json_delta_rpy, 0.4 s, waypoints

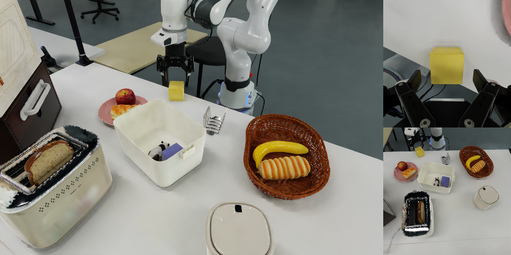R 286 -139 87, 1 -1 -100, 56 -83 1, 84. Camera 1011 460 626, -62 -44 -65, -58 81 0

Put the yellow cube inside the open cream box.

{"arm": {"position": {"x": -1.0, "y": 1.2, "z": -44.1}, "rotation": {"roll": 0.2, "pitch": 0.6, "yaw": 0.1}}}
